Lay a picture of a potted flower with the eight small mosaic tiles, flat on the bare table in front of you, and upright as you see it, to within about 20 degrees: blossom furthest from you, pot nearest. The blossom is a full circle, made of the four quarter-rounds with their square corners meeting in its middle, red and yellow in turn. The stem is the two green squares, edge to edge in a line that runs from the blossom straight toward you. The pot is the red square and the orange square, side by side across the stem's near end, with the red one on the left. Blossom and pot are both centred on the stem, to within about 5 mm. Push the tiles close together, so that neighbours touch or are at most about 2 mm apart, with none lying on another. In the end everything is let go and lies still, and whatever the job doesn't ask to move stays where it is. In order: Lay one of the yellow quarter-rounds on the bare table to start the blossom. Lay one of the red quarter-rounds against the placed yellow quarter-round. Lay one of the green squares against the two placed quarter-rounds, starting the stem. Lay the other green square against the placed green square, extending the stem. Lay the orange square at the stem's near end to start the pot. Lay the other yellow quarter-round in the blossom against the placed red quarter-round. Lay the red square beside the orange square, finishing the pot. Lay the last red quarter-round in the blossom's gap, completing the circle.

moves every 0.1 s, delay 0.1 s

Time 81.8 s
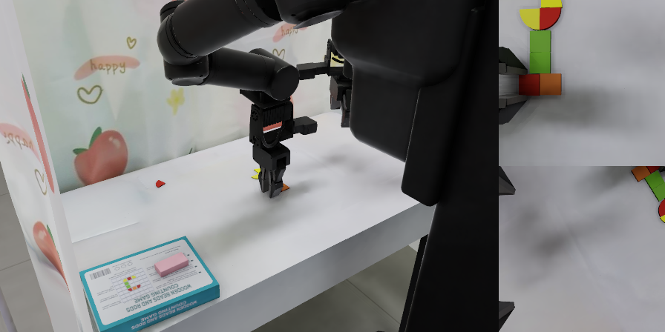C531 R566643543499600500490500599105e633579520 L517667499500600500558500418026e477562454

L500500500500500500509
hold
hold
hold
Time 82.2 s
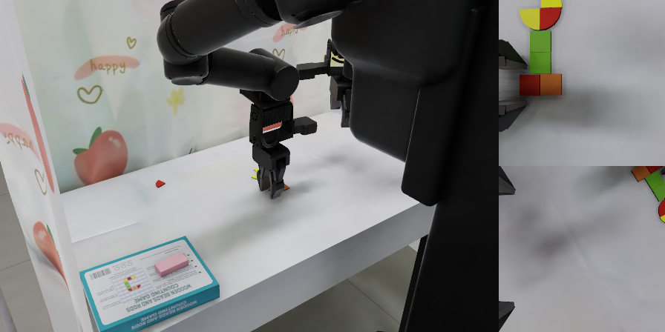C531 R566643543499600500490500599105e633579520 L517667499500600500558500418035e477562454

hold
L499498499
L498495498
L496491498
L495488500
L496492501
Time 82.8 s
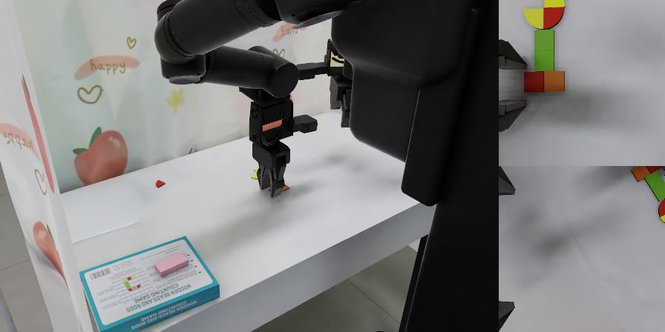C531 R566643543499600500490500599105e633579520 L517664498500600500558500418035e476561454

L497497502
L498499501
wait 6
L492497501500502500500
L485494502500503500500
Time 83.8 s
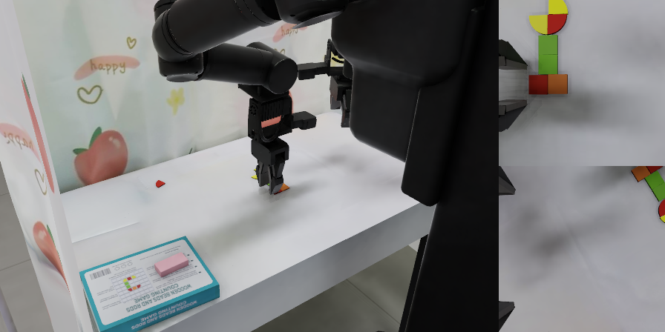C531 R566643543499600500490500599105e633579520 L516662498501600500557500418035e474559454

L475494503500504501500
L469494504500505501500
L465494504500505501500
L464494505500504501500
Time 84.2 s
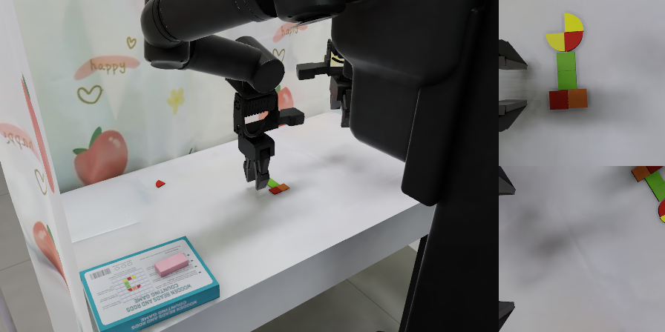C531 R566643543499600500490500599105e633579520 L505660500500600500552500414035e469552453

L464496504500504501505
L464497504500505501505
L464498504500505501505
L464498504500504501500e490491491
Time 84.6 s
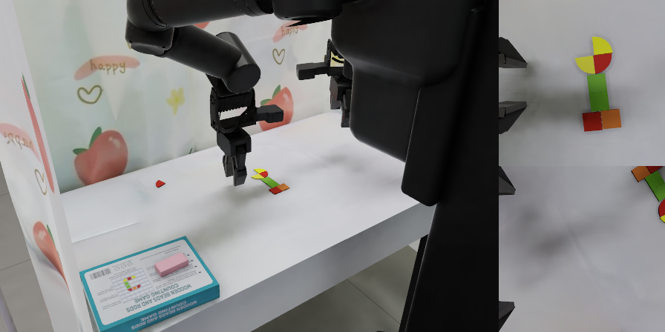C531 R566643543499600500490500599105e633579520 L492658502500600501545500411040e464546451

L464499503499504500500e491494490
L465501502499504500500
L464501503500504501500
L465501503500504501500
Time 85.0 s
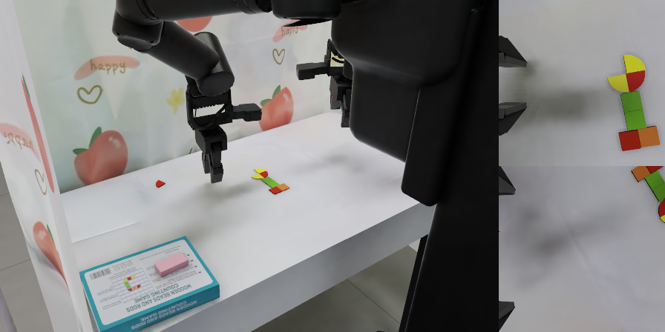C531 R566643543499600500490500599106e633579520 L478658504500600501539500408041e461543448

L465502503500504501505
L465503503499504500505
L465503502499504500505
L464503503500504501500
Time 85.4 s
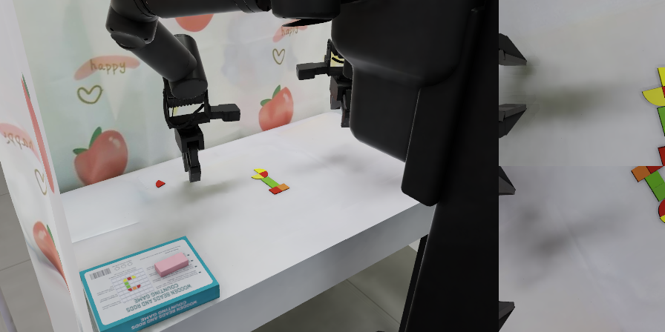C531 R566643543499600500490500599106e633579520 L465659507501600501533500406046e460542447

L469504502499504501500
L473505500499504501500
L481506500499505500500
L485506499499505500500
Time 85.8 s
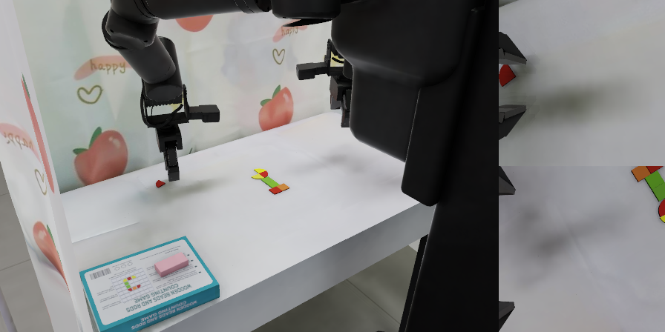C531 R566643543499600500490500599106e633579520 L454660508500600501527501404047e460544447

L488505499499505500500
L489505498499505500500
L489505499499505500500
L491505499499505500500
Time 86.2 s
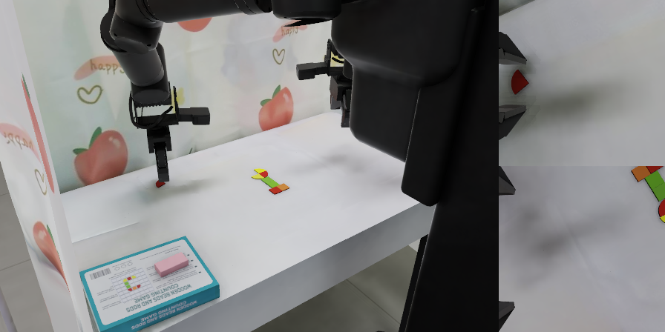C531 R566643543499600500490500599106e633579520 L448661509500600501520501402047e462546448

L495504498
L496504498499502500500
L496504498499503500500
L495504498499503501500
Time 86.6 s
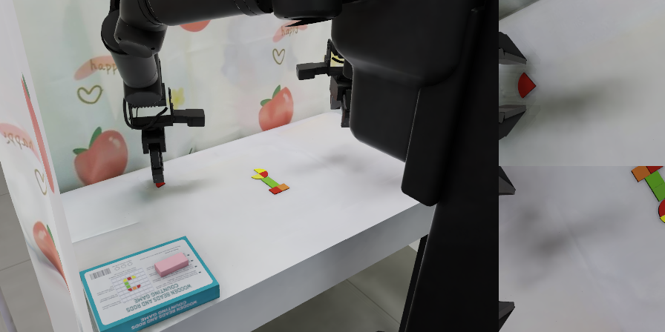C531 R566643543499600500490500599106e633579520 L446661509500600501516501401047e463547448

L497504498
L497505498499503500500
L496505498499503500500
L498505497
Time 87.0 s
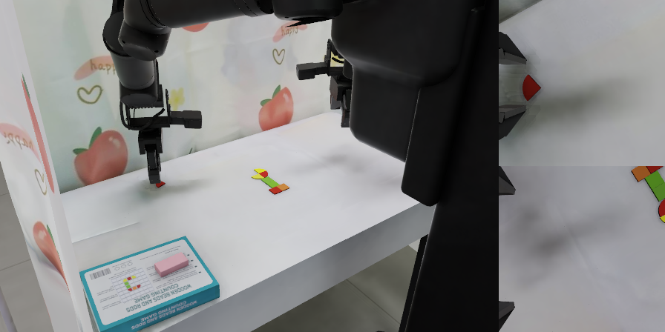C531 R566643543499600500490500599106e633579520 L444662510500600501513501401047e464549449

L501503498
L502502498
L501502498
L501502498
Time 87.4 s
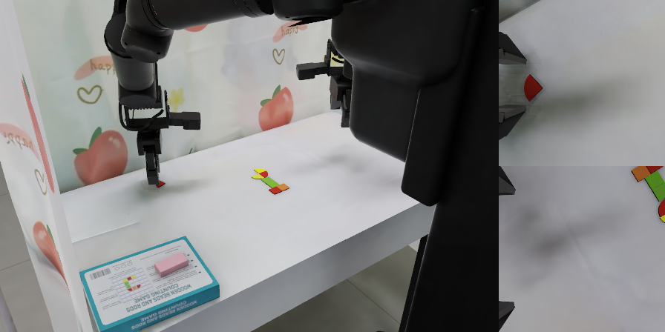C531 R566643543499600500490500599106e633579520 L443663510499600501513501401047e465550449

L501502498
L501501498
hold
hold
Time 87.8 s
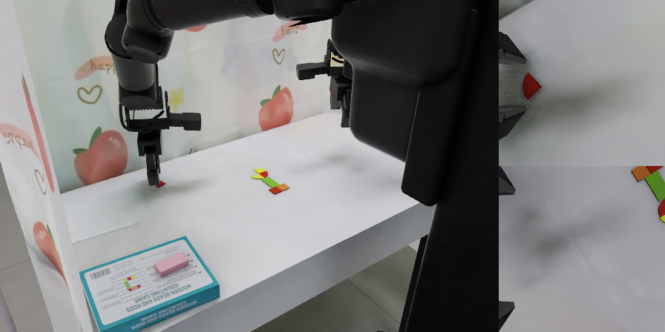C531 R566643543499600500490500599106e633579520 L444663509500600500513500401047e465550450

hold
hold
L499503500
L499505500
L503508499
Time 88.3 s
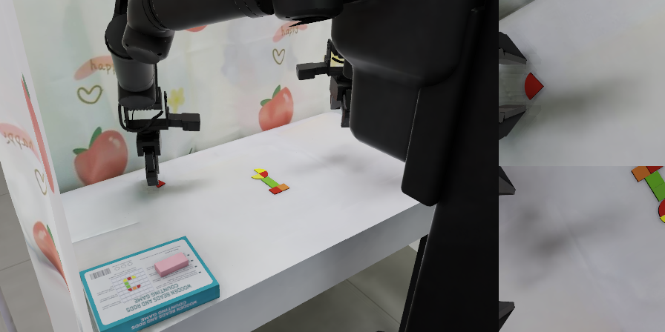C531 R566643543499600500490500599106e633579520 L443664509499600500513500401047e466551450

L504506500500501499500
L503506501
L502506502
L503505501
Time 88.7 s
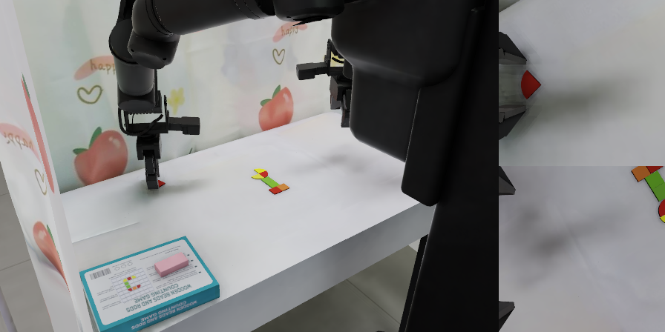C531 R566643543499600499490500599106e633579520 L443666509499600500513500401047e467553450

L504503501
L503501501
L503501502
L503500502
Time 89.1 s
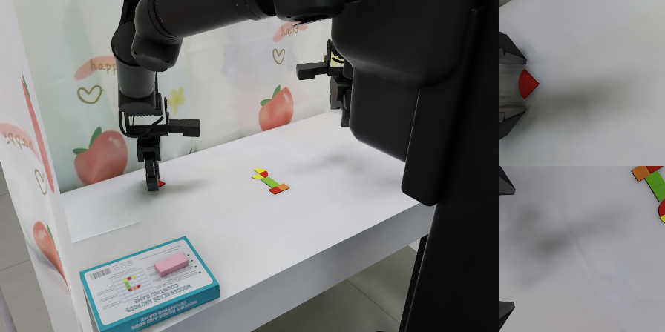C531 R566643543499600499490500599106e633579520 L443667508499600499513500401047e468554451

L503500502
L502500501
hold
hold
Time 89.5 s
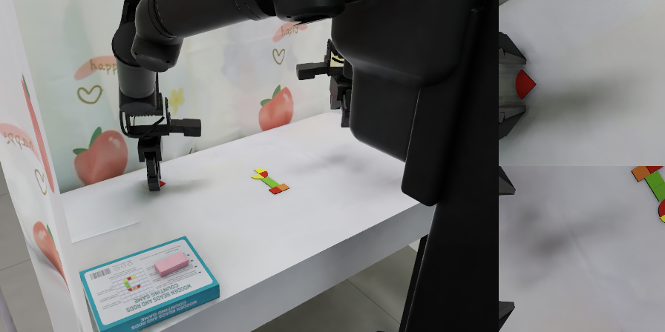C531 R566643543499600499490500599106e633579520 L444667509500600500512500401047e468554451

hold
hold
L499500501500500500483
L499500500500500500483
L501501500500500500488
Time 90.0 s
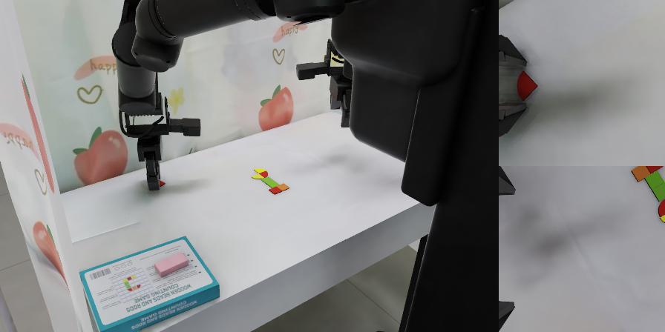C531 R566643543499600499490500599106e633579520 L443667509500600500512500401034e468554451

L502501499
hold
hold
L500497499500501500506
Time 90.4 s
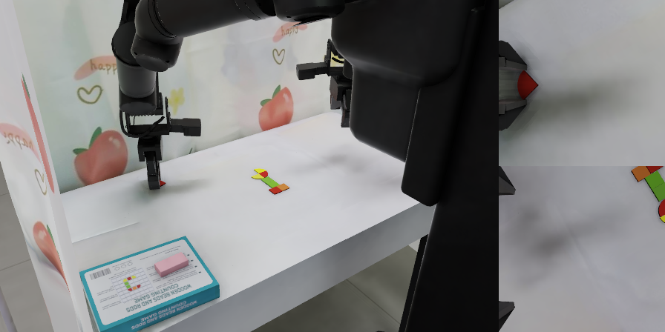C531 R566643543499600499490500599106e633579520 L444667509500600500512500401034e467553450

L500493499
L498490500
L496488502
L496492501
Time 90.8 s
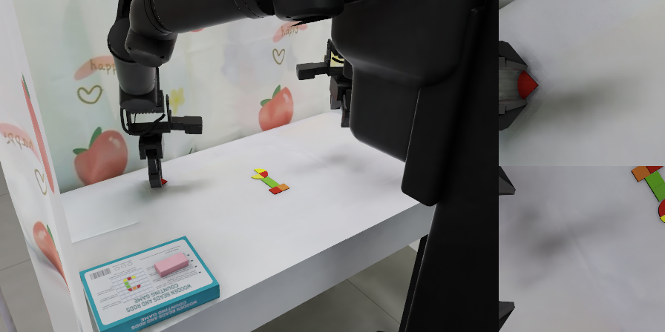C531 R566643543499600499490500599106e633579520 L445664509500600500511500401034e466551450

L496496500
L497499499
L497499500
L497499500
L498499500
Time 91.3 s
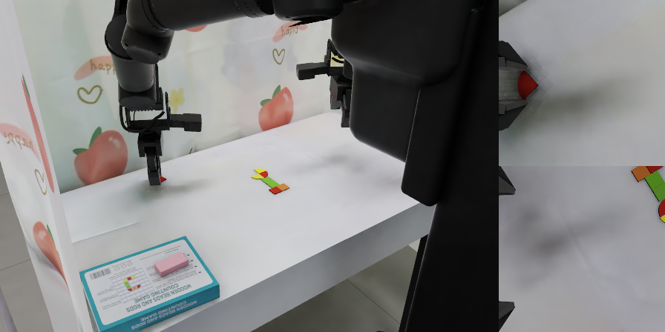C531 R566643543499600499490500599106e633579520 L444663509500600500512500401034e465550449

hold
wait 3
L506496501500502500500
L513492503500504500500
L523490507500506499500
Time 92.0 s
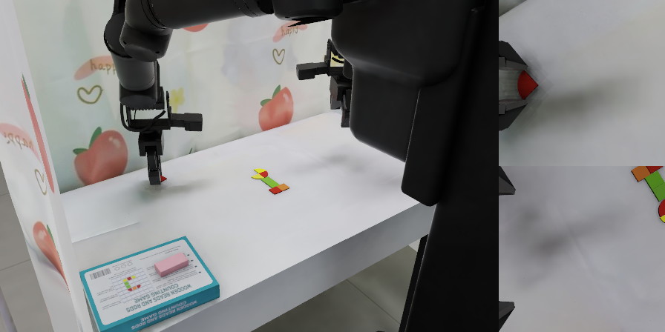C531 R566643543499600499490500599106e633579520 L446662509500600499509500400034e464548450

L528490509501507499500
L532492510501508500500
L532494509500508500500
L534496510500508499500
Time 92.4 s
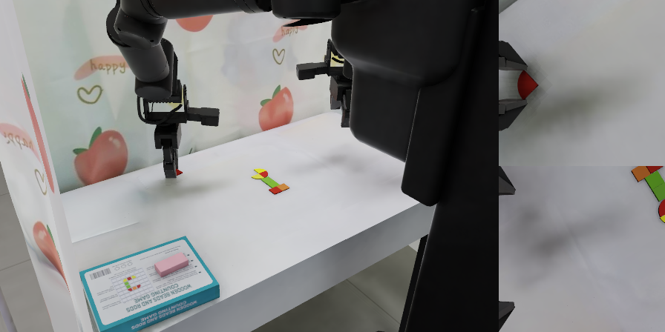C531 R566643543499600499490500599106e633579520 L458659512500600500499500400034e463544451

L534497510500508500500
L534498509500508500500
L535499509501508499500e505505504
L534501509501507499500e506508504
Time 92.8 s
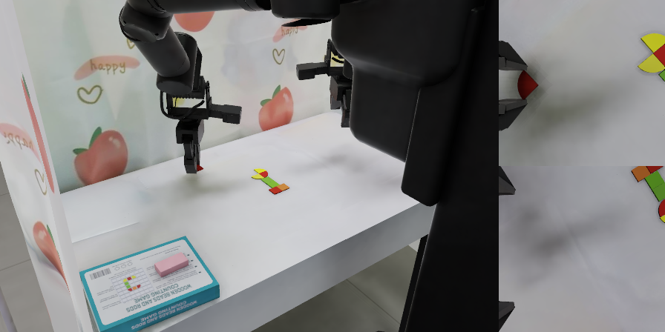C531 R566643543499600499490500599106e633579520 L471658516499600500487500401034e466543455

L537503508500505498500
L537504508
L537505509
L533506507
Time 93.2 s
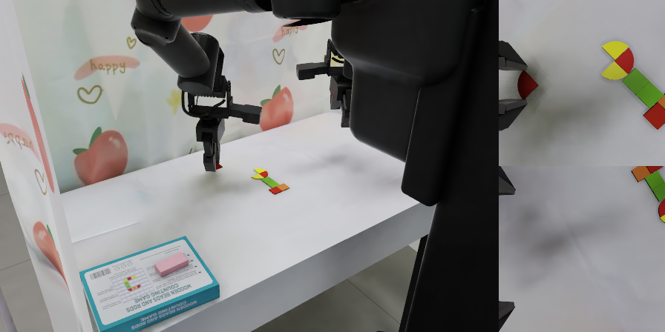C531 R566643543499600499490500599106e633579520 L483659519500600500483500401034e469546457

L530506506e510514503
L524505505e508515500
L522505504
L517505503
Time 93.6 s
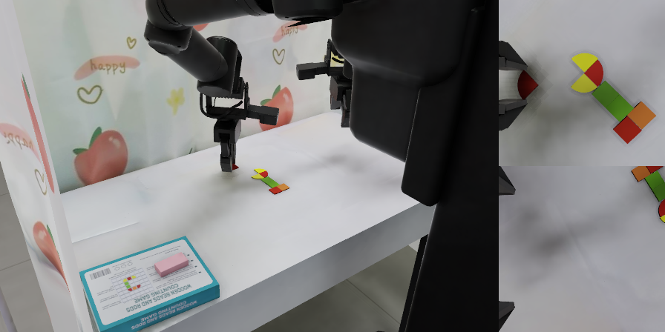C531 R566643543499600499490500599106e633579520 L492661521500600500483500402034e473549459

L514504503
L514504503
L513504504e506511499
L509503503e504511497
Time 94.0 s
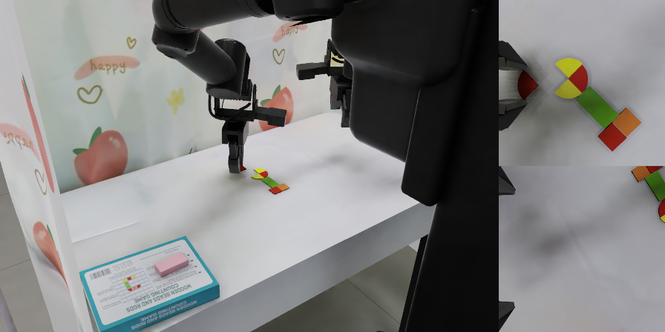C531 R566643543499600499490500599106e633579520 L496663522499600500482500402034e475552460

L509504501
L507503501
L508503502
L507502502
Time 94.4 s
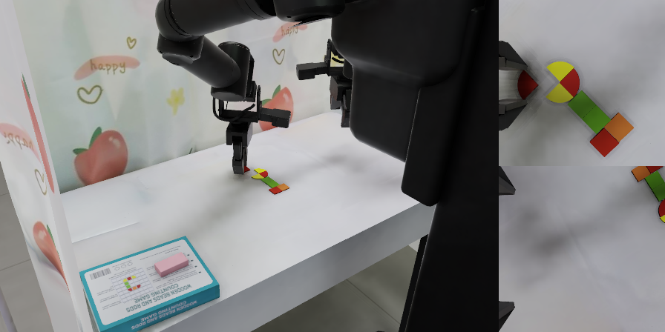C531 R566643543499600499490500599106e633579520 L499664523500600500483500402034e477555459

L506503501e503510497
L507504502e504511496
L507505500
L504502500
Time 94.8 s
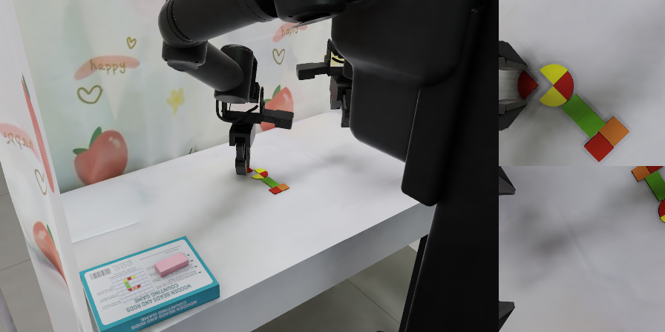C531 R566643543499600499490500599106e633579520 L500665523500600500483500402034e478557459

L503500501
L502500501
L502500501
L502500501
L502500500
hold
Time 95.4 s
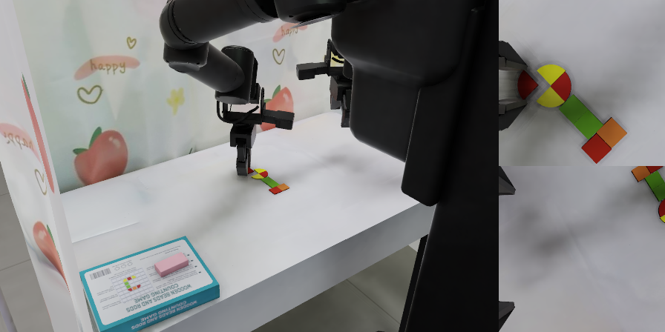C531 R566643543499600499490500599106e633579520 L501665523500600500483500402034e478557459

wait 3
L501502500
L503504499
L503505499
L503503499
L502501500
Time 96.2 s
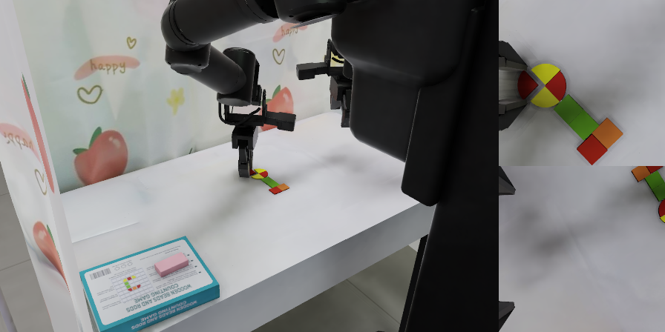C531 R566643543499600499490500599106e633579520 L502667523501600500483500401034e479558459

Le501506496
Le500506496
L501502498
hold
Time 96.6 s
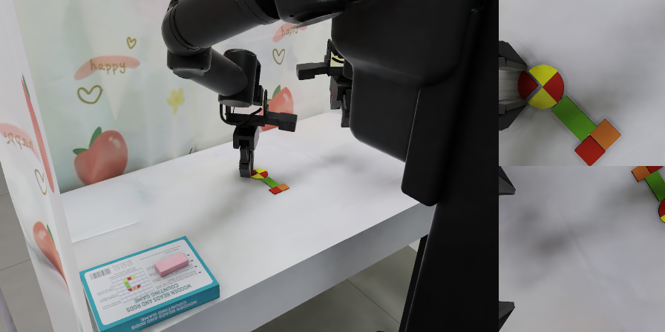C531 R566643543499600499490500599106e633579520 L503667523501600500482500402034e479560458

hold
hold
hold
L499500500500500501514
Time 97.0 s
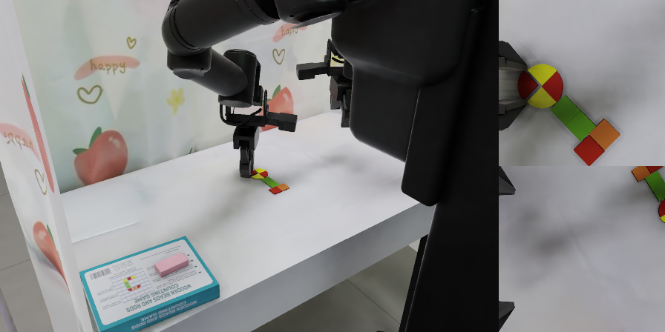C531 R566643543499600499490500599106e633579520 L503667523501600500483500402034e479560458

L499500500500500501509
L500500499500500500505
hold
hold
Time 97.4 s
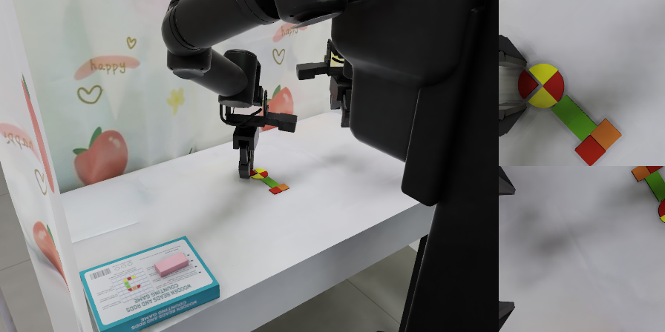C531 R566643543499600499490500599106e633579520 L502667523500600500483500402042e479560458

hold
L498500501
L495499501
L494499502
L494499502
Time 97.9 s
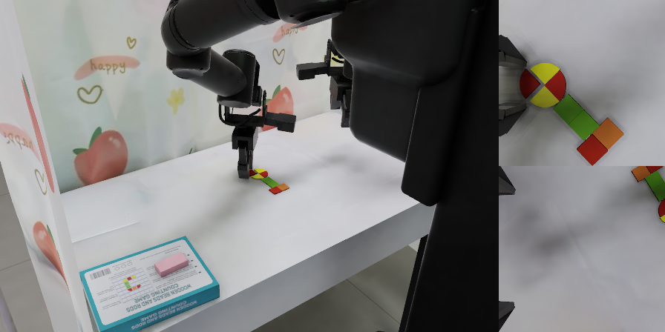C531 R566643543499600499490500599106e633579520 L501667523500600500483500402042e479559458

L494499502
L496499501500500501473
L498499501500500501473e500504497
L500500500500500500481e500504497
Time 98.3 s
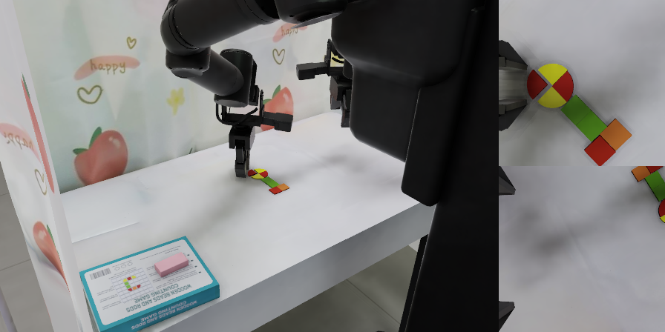C531 R566643543499600499490500599106e633579520 L499666524498600500482500402020e479559458

L502501499500499499495
hold
hold
hold
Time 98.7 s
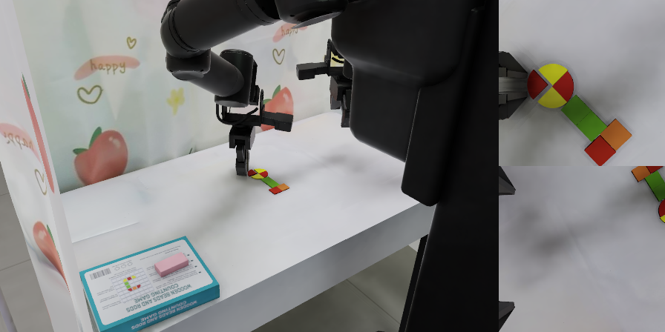C531 R566643543499600499490500599106e633579520 L500667523499600500483500401016e479560457

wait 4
L503500499
L505500498
L505501499
L503501499
L502500500
